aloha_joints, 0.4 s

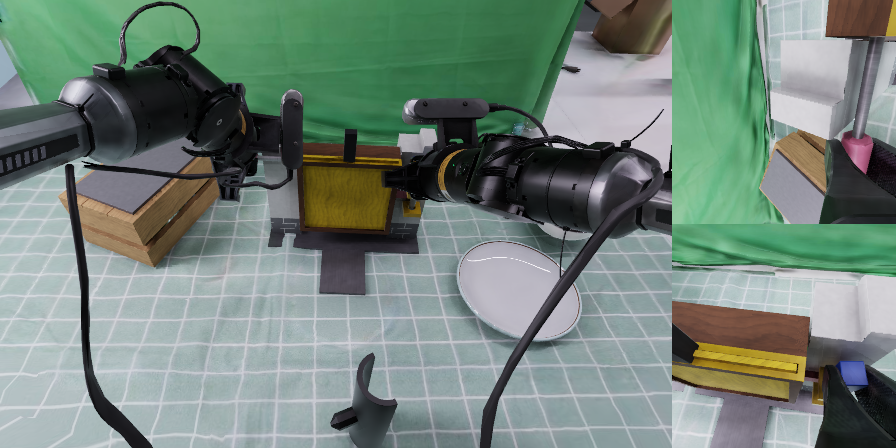R joints 31 102 -68 -59 17 71, 443 -97 160, 76 10 -64, 12 -99 -2, 16. L joints -26 103 -82 26 37 52, 461 147 170, 64 -1 -77, -77 2 -64, 19. Camera 12 29 517, 69 -2 -73, 1 -100 3
[-0.455, 1.797, -1.435, 0.458, 0.654, 0.899, 0.20, 0.538, 1.779, -1.188, -1.035, 0.300, 1.240, 0.16]

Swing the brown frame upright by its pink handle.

[-0.456, 1.797, -1.435, 0.458, 0.654, 0.898, 0.00, 0.538, 1.799, -1.179, -1.060, 0.285, 1.265, 0.00]
